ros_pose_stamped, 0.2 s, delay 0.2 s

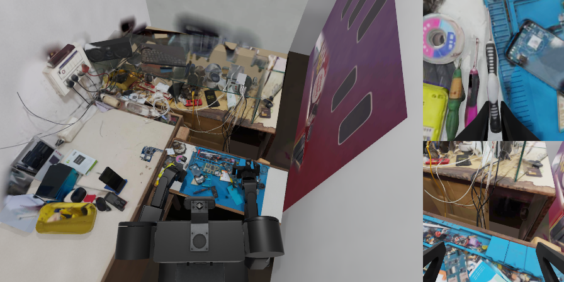R 435 -235 140, 92 0 -40, 0 -100 1, 99. L 422 121 17, 36 -22 -91, -50 -86 1, 13. Camera -86 -17 1314, 49 -3 -87, -2 -100 2
right_pose: {position: {x: 0.4348, y: -0.2349, z: 0.1404}, orientation: {x: 0.836, y: 0.003, z: 0.549, w: 0.003}}
right_gripper: {position: 0.0995}
left_pose: {position: {x: 0.4221, y: 0.1214, z: 0.0167}, orientation: {x: 0.943, y: -0.253, z: 0.207, w: 0.061}}
left_gripper: {position: 0.0126}

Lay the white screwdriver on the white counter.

right_pose: {position: {x: 0.4338, y: -0.2336, z: 0.1384}, orientation: {x: 0.836, y: 0.003, z: 0.549, w: 0.003}}
right_gripper: {position: 0.0994}
left_pose: {position: {x: 0.4281, y: 0.1653, z: 0.0678}, orientation: {x: 0.966, y: -0.138, z: 0.217, w: 0.033}}
left_gripper: {position: 0.0000}
